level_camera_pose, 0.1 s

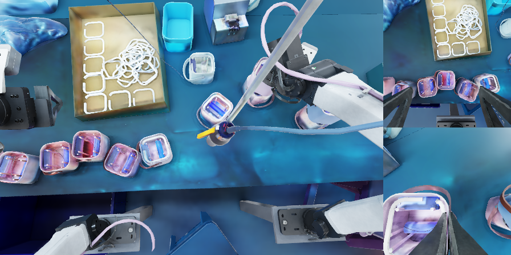R 288 545 326, 33 77 55, 86 -1 -51, 2. L -301 377 159, -3 88 48, 100 1 4, 90. Camera 691, 2 96 29, 100 -2 0
R572636331533577555586499449002 L425594290497588548600501504090

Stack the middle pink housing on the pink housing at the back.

R573639331534578553586498449024
